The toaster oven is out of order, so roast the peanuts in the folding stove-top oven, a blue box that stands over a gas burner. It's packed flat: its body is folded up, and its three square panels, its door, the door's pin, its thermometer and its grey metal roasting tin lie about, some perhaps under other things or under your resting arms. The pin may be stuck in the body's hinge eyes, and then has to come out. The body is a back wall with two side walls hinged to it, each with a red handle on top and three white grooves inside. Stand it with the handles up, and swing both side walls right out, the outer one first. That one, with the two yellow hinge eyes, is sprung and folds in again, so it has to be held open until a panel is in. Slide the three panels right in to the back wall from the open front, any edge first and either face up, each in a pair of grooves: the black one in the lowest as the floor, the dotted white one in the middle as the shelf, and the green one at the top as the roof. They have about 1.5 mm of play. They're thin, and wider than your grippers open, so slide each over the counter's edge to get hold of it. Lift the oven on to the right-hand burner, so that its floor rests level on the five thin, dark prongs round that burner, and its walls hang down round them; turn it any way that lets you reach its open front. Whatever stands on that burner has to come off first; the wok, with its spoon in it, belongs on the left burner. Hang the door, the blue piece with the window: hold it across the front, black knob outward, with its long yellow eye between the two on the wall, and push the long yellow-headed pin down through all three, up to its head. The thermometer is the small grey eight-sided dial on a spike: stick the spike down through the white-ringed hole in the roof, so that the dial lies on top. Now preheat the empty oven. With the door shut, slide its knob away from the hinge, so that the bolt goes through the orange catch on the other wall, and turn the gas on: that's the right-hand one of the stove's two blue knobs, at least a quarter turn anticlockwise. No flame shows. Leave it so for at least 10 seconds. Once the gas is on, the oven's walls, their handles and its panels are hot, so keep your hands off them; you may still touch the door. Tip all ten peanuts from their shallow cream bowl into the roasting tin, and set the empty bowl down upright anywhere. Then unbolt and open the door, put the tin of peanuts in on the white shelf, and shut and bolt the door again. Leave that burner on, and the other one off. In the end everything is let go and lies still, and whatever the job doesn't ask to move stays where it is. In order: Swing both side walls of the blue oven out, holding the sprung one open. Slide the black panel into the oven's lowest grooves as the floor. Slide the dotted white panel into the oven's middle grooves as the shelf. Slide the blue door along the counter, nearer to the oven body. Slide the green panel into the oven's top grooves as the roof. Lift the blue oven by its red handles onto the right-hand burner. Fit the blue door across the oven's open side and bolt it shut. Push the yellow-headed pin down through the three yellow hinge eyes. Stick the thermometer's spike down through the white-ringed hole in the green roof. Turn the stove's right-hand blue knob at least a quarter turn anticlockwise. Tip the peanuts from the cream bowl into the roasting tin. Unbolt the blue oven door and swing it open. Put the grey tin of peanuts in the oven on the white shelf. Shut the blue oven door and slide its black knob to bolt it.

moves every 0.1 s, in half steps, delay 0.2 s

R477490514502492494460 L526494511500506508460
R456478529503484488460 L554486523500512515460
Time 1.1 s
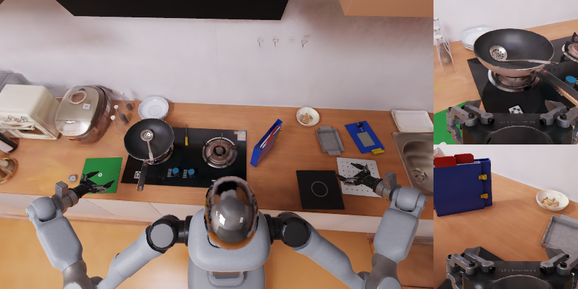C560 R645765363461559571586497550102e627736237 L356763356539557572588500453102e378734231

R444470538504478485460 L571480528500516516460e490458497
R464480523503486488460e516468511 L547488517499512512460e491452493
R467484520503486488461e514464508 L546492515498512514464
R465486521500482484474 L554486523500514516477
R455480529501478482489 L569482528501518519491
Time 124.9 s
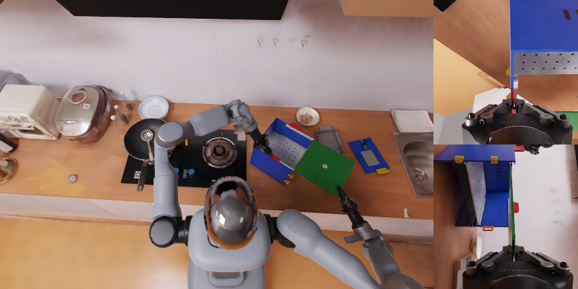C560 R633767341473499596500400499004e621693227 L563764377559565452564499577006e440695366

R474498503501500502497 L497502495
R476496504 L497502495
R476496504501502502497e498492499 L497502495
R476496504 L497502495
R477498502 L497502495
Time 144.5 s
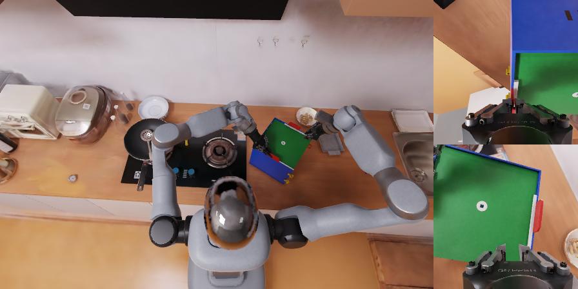C560 R603753404478592532547481586021e632670291 L562764377561564454560500580006e436698367

R502502530501508517500
R493496533502506523500
R500502531502506521500e502512521
R503502519501504513500
R504502514499504510500
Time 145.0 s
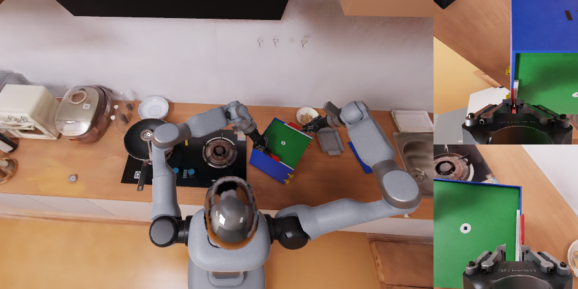C560 R601752414462586535556492582021e633674299 L562764377561564454560500580006e436698367

R500500516501502511500
R500500516503502511500
R499500512501502511500
R499502512502502509500
R499500512502502509500
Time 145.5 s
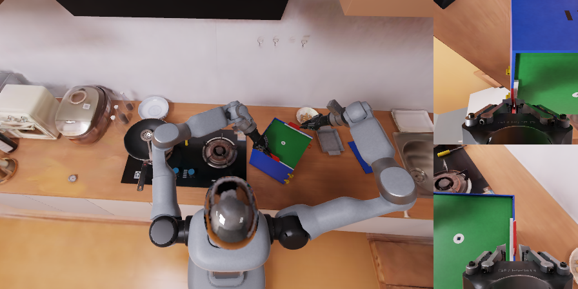C560 R601752418453580537559497581021e633676302 L562764377561564454560500580006e436698367

R499500512501502511500
R502500509500502506500
R503502503
hold
hold
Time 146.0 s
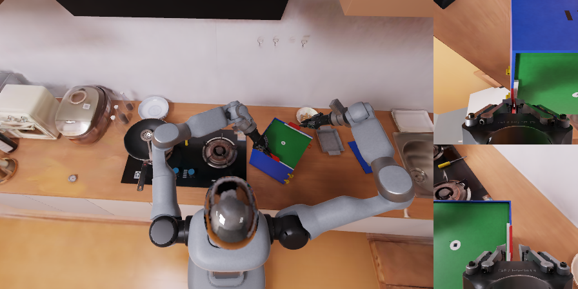C560 R601752420450577538560499580021e635680303 L562764377561564454560500580006e436698367

hold
R492516506510500515500
R485530510519500528500
R484546504519500530500
R480540505517498528500
R479530509508500515500
R482528512
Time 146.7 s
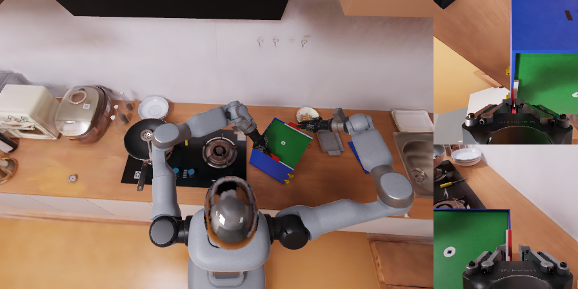C560 R597757423435559548559500581021e638688302 L562764377561564454560500580006e436699367

R473516515 Le494514500
R471520515 Le493514502
R483514508
R492506500
R496502499500498500479
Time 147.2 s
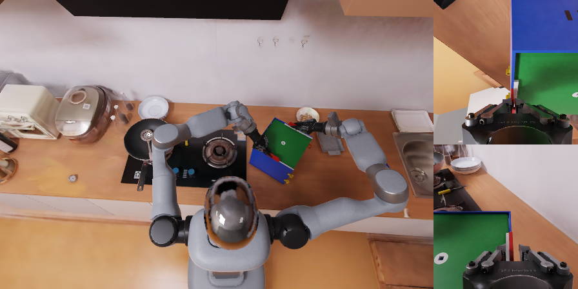C560 R593762426435558549560500580021e638690305 L562764377561565454560500580006e436700367

R496500499500498500479
R500500500500500500489
R500498500502500501495
R498498499500500500495
R498500499500500500495
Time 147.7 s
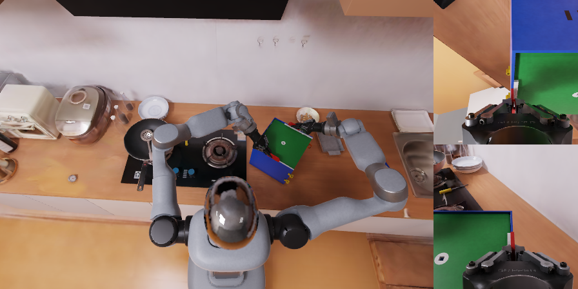C560 R592763426434558549560500580006e637689305 L562764377561565454560500580006e436700367

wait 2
R500480500 L499482502
R500460500 L499462502
R497424503 L501426502
R497392510506500502494 L504396509
R490388514508500502494e501490482 L497394512
R484396514508500502494e499490487 L489404511502496494495
